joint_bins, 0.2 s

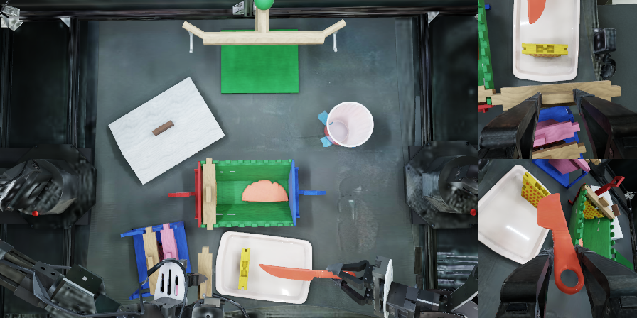R joints 62 -10 50 -79 60 76, -174 -168 154, 15 87 -46, 72 22 66, 21. L joints -34 -2 14 18 52 -42, -200 89 177, -3 -47 -88, -100 3 2, 33. Camera 5 0 900, 7 2 -100, -1 -100 -2

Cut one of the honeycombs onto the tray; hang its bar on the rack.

122 124 123 137 127 84 0 119 119 134 133 135 115 0
